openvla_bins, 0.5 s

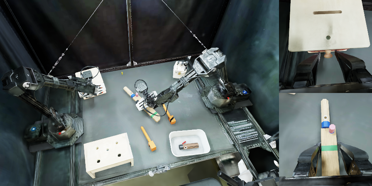R 3 49 1080, -43 0 90, 77 -52 37, 41. L -291 -4 1076, -22 2 98, 93 -30 21, 39. Camera 905, -1 -61 -79

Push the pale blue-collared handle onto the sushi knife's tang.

128 128 128 128 128 128 107 127 126 129 128 128 128 171
